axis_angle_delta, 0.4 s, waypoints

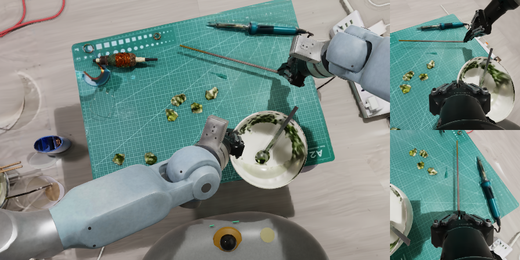R 526 -208 36, 12 27 -95, 90 -44 -1, 6. L 398 -66 84, 25 -38 -89, -53 -82 20, 5. Camera 347 39 1149, 7 -1 -100, -18 -98 0

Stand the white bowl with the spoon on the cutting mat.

right position: -0.2 -0.2 1.1; rotation: 0.05 -0.07 -1.00 1.0; gripper: 0.0
left position: 0.1 5.0 0.6; rotation: -0.06 -0.14 0.99 3.6; gripper: 0.0
